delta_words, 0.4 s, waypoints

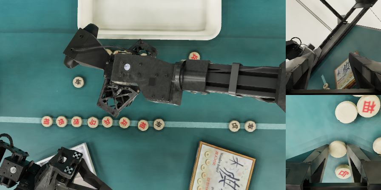R -33 850 76, 0 100 0, 55 0 84, 21. L -68 675 -142, 92 -1 -38, -26 71 -65, 45. Camera 863, -1 100 5, 100 1 0

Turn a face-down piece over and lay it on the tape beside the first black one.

R right 1 up 21 near 1 tipleft 1 close 11 L right 0 tipaway 0 open 1
